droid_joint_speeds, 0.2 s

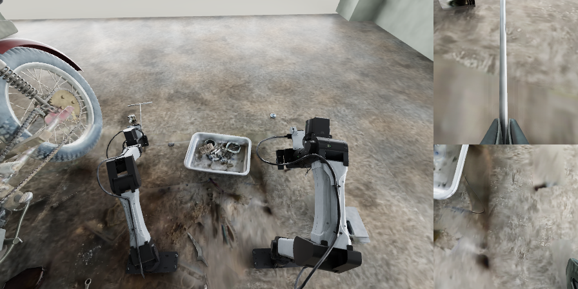R joints -12 77 98 -84 -5 -12, 276 -294 310, 46 0 -89, 3 -100 1, 98. L joints 17 147 109 6 5 3, 650 437 37, 83 17 -53, 20 -98 1, 7. Camera -101 -7 892, 62 -2 -78, -3 -100 -1

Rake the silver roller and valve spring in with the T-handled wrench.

[0.00, 0.00, 0.00, 0.00, 0.00, 0.00, 0.00, 0.00, 0.00, -0.02, 0.01, -0.01, 0.02, 1.00]
